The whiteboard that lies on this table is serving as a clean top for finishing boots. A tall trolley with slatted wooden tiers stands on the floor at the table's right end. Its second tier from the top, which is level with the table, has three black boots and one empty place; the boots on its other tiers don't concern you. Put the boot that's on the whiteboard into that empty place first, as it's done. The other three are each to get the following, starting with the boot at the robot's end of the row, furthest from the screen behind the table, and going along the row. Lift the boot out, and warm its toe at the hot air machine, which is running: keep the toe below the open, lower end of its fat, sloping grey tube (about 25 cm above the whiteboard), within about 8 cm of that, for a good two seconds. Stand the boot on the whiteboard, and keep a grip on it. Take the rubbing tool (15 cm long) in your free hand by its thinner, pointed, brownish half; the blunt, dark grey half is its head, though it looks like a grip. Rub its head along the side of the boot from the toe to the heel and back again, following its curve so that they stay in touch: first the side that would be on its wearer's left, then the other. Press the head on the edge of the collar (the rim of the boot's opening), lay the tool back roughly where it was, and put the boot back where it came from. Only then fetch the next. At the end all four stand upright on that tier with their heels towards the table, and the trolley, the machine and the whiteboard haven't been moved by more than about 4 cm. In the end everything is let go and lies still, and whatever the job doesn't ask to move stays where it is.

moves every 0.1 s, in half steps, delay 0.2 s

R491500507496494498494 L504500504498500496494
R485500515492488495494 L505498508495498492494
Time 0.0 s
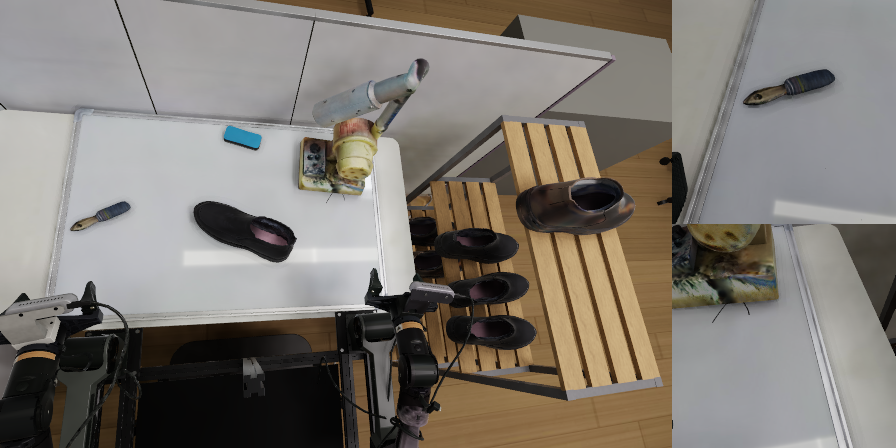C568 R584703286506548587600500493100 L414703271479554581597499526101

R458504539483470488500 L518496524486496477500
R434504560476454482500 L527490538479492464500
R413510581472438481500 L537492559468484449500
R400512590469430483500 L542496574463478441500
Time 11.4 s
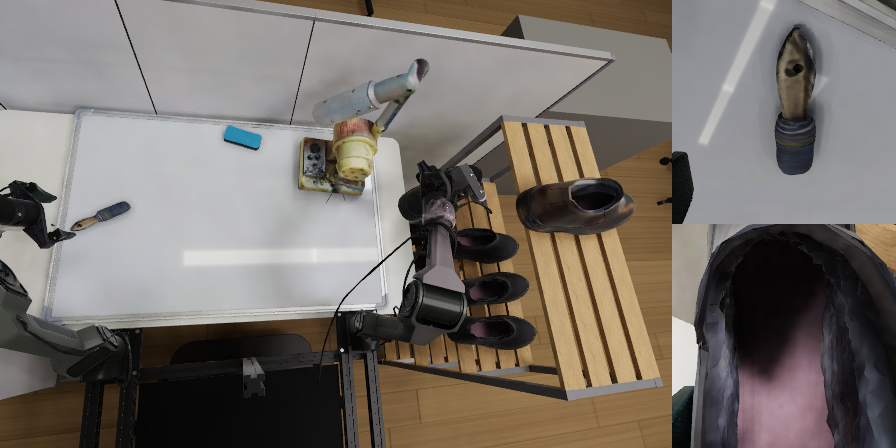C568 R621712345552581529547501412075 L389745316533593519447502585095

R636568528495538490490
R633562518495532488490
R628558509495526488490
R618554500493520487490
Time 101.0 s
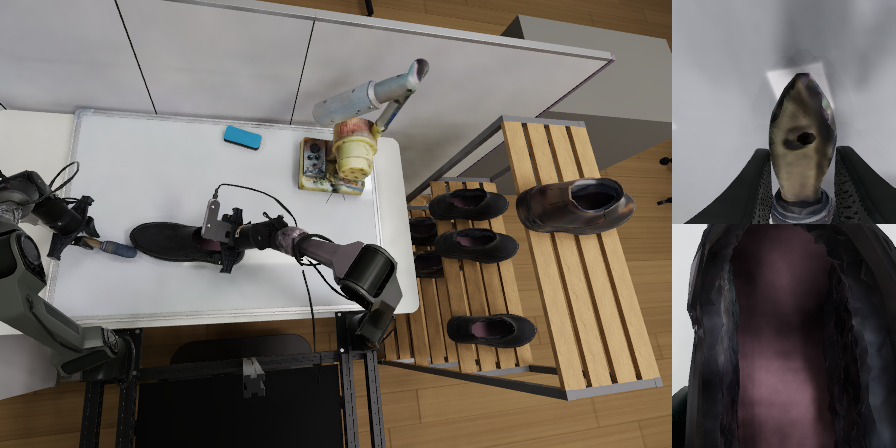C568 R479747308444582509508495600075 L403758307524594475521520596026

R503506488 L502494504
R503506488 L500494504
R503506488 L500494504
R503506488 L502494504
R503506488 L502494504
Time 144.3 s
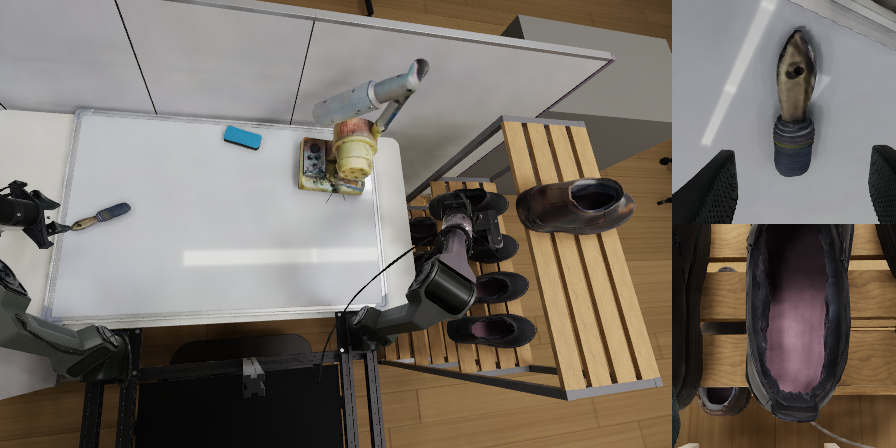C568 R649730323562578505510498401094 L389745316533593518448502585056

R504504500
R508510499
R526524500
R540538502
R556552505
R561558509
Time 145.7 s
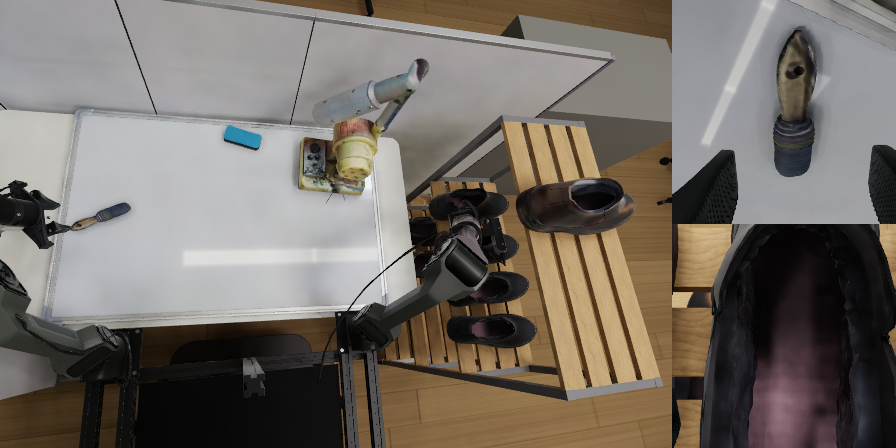C568 R666748324563578503511495401094 L389745316533593518448502585056

R504500502
R504500502
hold
hold
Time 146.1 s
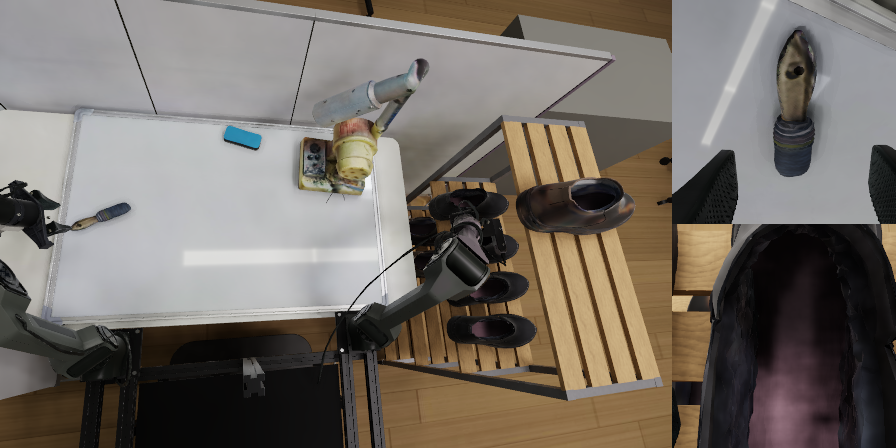C568 R667748324563578504511496401094 L389745316533593518448502585056

hold
hold
hold
hold
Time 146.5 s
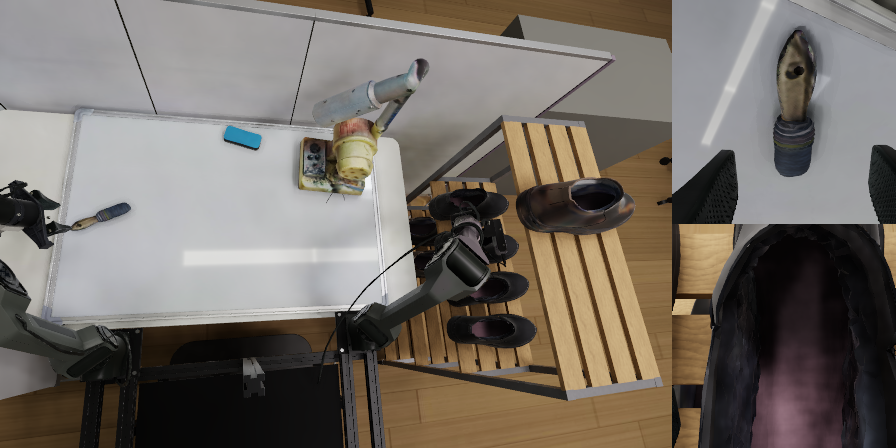C568 R667748325563578505511498401094 L389745316533593518448502585056

R500500500500500500460
R500500500500500500460
R500500502500500500460
R498500504500498500460
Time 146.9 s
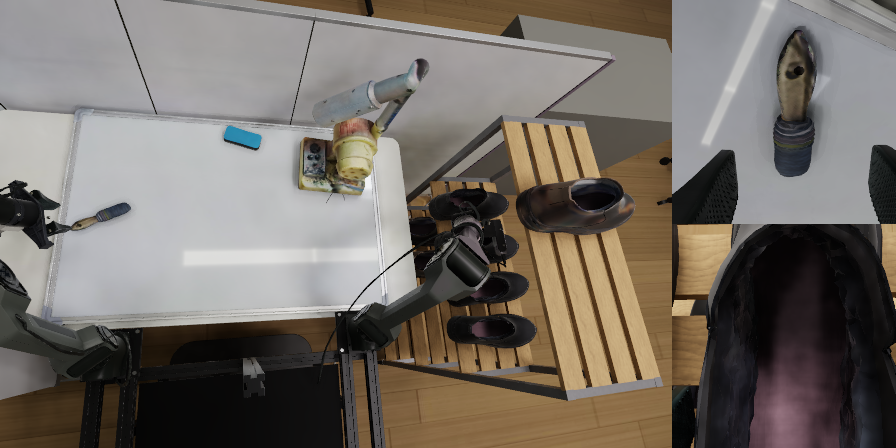C568 R667748324563578505510498401080 L389745316533593518448502585056

R498500504500498500460
R498500504500498500460
hold
R498498504
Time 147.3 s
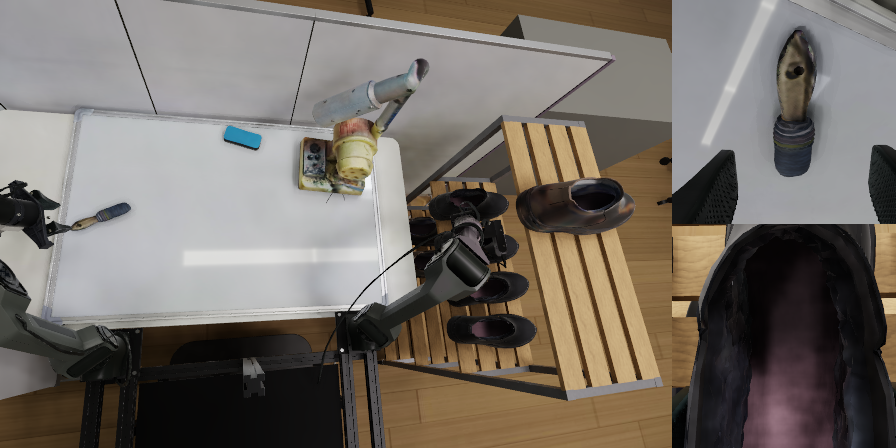C568 R667748324563578504509497400074 L389745316533593518448502585056

R498486504
R500472502
R494450501
R488428501498498498490
R472412500501496494490
R462400499501496492490
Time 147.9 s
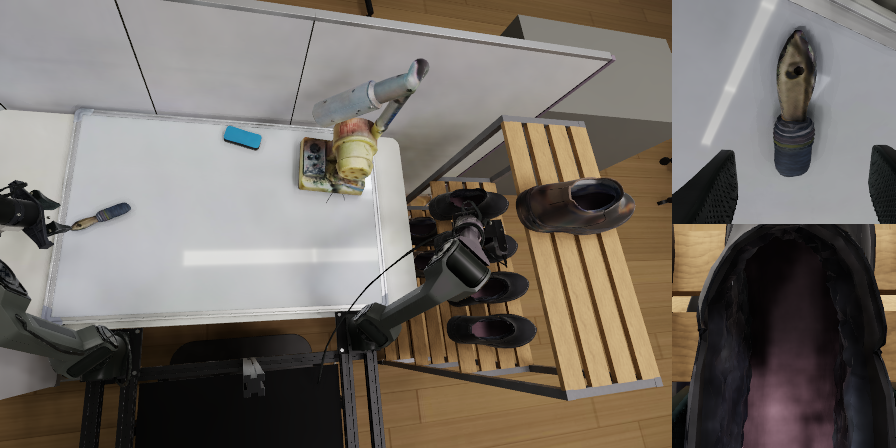C568 R666747324561579504510497401074 L389745316533593518448502585056

R448400495503494490490
R437410488501494492490
R423414481501492492490
R416412477501490492490
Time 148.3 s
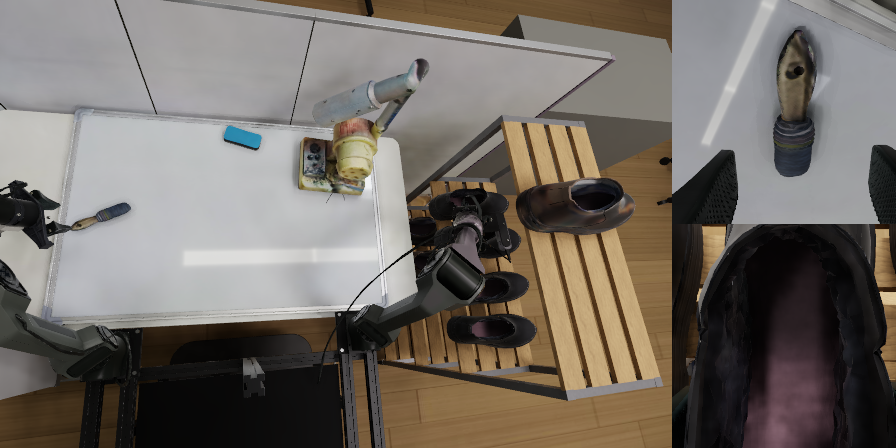C568 R659736324562578506513497401074 L389745316533593518448502585056

R404404473501484490490
R396398471501480488490
R390396468503472488490
R389398466503466488490
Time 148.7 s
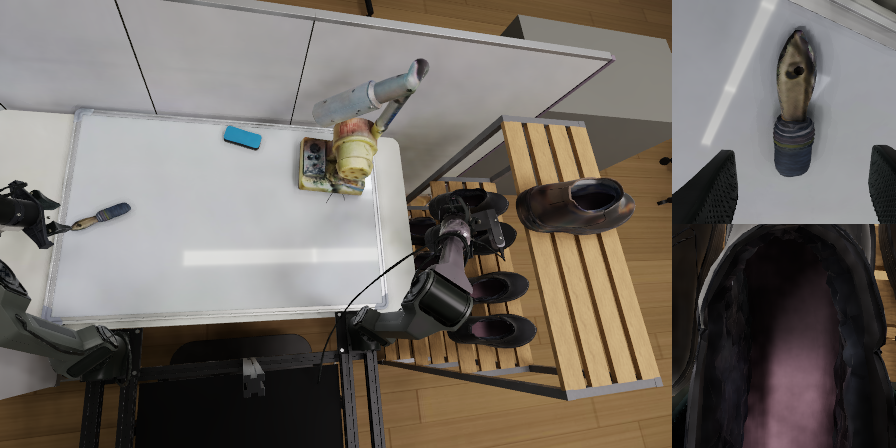C568 R647726322563577510519497402074 L389745316533593518448502585056

R391404466503460488490
R393410466503454488490
R396422471505448490490
R400428475507444491490
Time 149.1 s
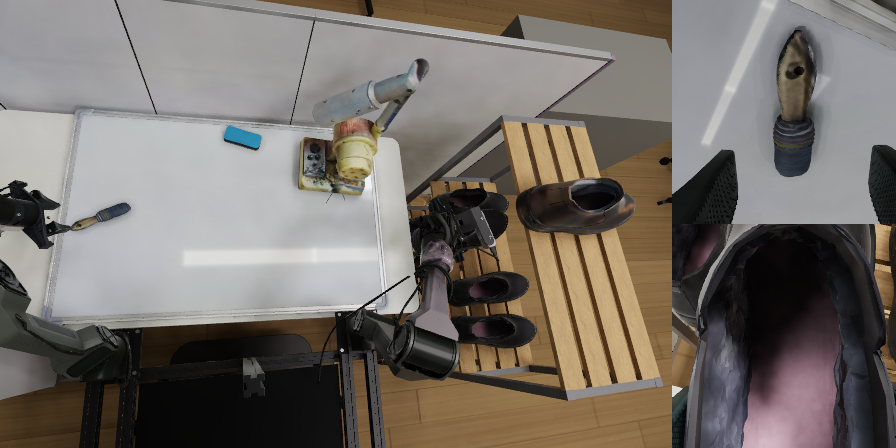C568 R626710317564573524539497408074 L389745316533593518448502585056

R401436481509438493490
R401440485511434493490
R396442491513428493490
R394444495513424493490
